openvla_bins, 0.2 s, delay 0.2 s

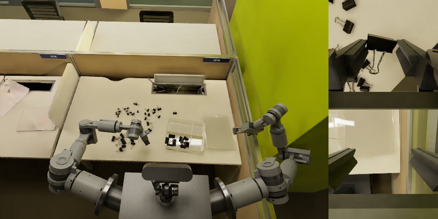R 497 156 1288, -3 32 95, 100 9 0, 74. L -140 217 1431, 5 42 91, 55 75 -38, 43. Camera 1437, 1 -54 -84

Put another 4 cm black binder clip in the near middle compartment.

128 128 128 128 128 128 255 170 136 124 139 122 95 100
